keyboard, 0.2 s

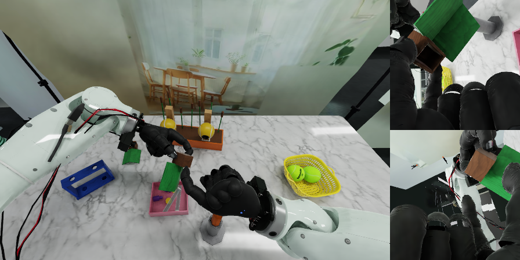R 7 348 187, -64 43 64, 63 77 11, 54, tips -11 -110 203, -7 -177 194, -10 -130 105, 7 -131 92, 23 -123 99. L -41 365 236, 61 -4 -79, 51 78 35, 32, tips -26 121 207, -32 170 191, -21 130 100, -12 126 85, 11 123 92. Camera 611, 0 74 68, 100 0 0

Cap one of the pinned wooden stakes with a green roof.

R> d5 r2 s1 i3 j1 z3 L> d14 f2 s4 k2 l2 x32
